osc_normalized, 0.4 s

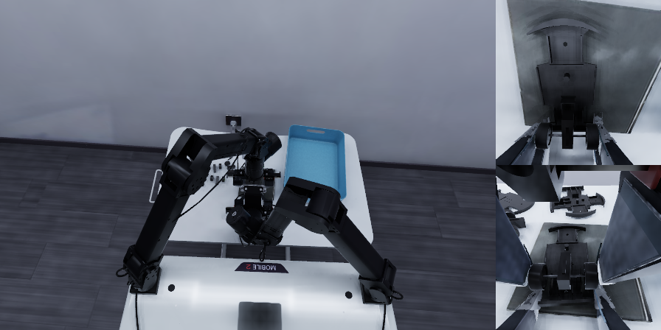R 302 25 14, 91 1 -41, 1 -100 1, 49. L 322 25 35, -4 0 -100, 2 -100 0, 50. Camera -169 36 938, 54 1 -84, 4 -100 1

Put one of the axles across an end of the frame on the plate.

[0.000, 0.000, 0.000, 0.000, 0.000, 0.000, 0.04, 0.012, -0.003, -0.062, 0.000, 0.002, 0.050, 0.10]
